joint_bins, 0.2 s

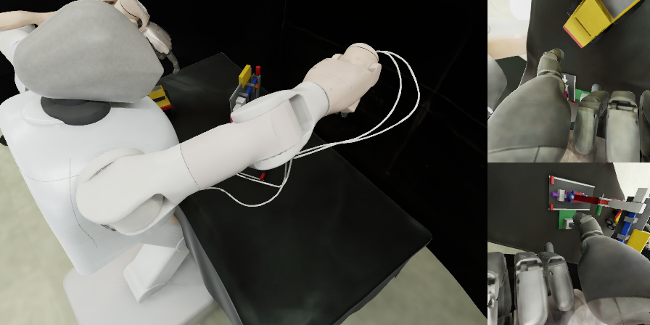R joints 115 -18 -47 41 -58 51 22, 566 -163 271, -49 13 -86, -87 -9 48, 57, tips -53 -64 202, -49 -131 201, -22 -78 97, -3 -80 91, 16 -85 80. L joints 143 -99 -49 106 -121 36 36, 341 386 208, -20 -4 -98, 94 -29 -18, 75, tips -54 56 198, -54 145 199, -25 78 97, -3 80 93, 15 86 83. Camera -18 -594 950, 36 49 -79, 80 -61 -1

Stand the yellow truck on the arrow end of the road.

128 128 128 128 128 128 128 159 128 128 128 128 128 128 128 128 128 128 128 128 128 128 128 104 130 143 122 135 118 128 201 128 128 128 128 128 128 128 128 128 128 128 128 128 128 128
